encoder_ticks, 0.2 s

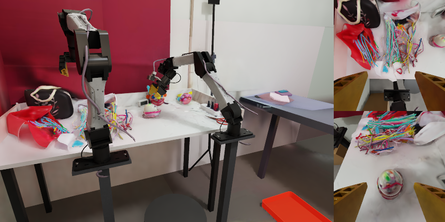R joints 18 134 123 -66 -44 -65, 436 -41 144, -7 72 -69, 100 2 -8, 94. L joints 12 76 97 -83 6 12, 274 355 315, 47 1 -88, -1 -100 -1, 94. Camera -696 323 452, 87 -35 -33, -37 -93 1
2254,3573,3449,1294,1542,1304,94,2188,2918,3149,1102,2111,2182,94

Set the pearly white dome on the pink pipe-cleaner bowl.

2248,3523,3396,1326,1556,1288,94,2188,2918,3149,1102,2111,2182,94
